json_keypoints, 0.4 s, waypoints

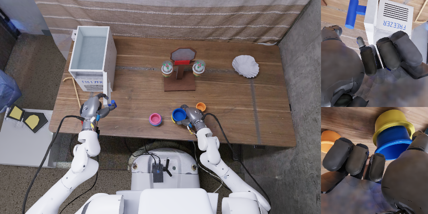R 460 -73 67, 12 43 -89, -93 35 5, 79, tips -60 -120 234, -63 -214 234, -22 -142 136, 2 -144 130, 17 -149 127. L 452 291 278, 40 -41 -82, 71 70 1, 34, tips -73 148 215, -73 192 216, -40 149 120, -16 154 117, 1 158 112. Camera 50 49 1221, 38 0 -93, 2 -100 1
{"right": {"points": [445.5, -124.9, 174.1, 505.8, -90.5, 64.5, 413.5, -55.7, 69.1], "thumb": [-59.9, -120.3, 234.1], "index": [-62.8, -213.9, 234.0], "middle": [-22.0, -142.0, 135.9], "ring": [1.7, -144.1, 130.4], "little": [17.2, -148.7, 126.5]}, "left": {"points": [403.5, 339.6, 376.3, 471.5, 310.1, 278.1, 432.8, 271.9, 277.8], "thumb": [-73.3, 148.2, 214.9], "index": [-72.6, 191.8, 216.5], "middle": [-39.8, 149.5, 119.6], "ring": [-15.6, 153.9, 116.8], "little": [1.0, 157.5, 112.0]}}

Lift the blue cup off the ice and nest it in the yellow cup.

{"right": {"points": [443.4, -124.0, 164.2, 511.0, -92.6, 53.9, 403.6, -51.9, 59.6], "thumb": [-62.8, -112.3, 232.7], "index": [-66.3, -221.0, 232.4], "middle": [-21.9, -142.0, 136.0], "little": [17.3, -148.7, 126.6]}, "left": {"points": [403.5, 339.6, 376.3, 471.1, 309.6, 278.1, 433.3, 272.3, 277.8], "index": [-72.6, 191.9, 216.5], "little": [1.0, 157.6, 111.9]}}
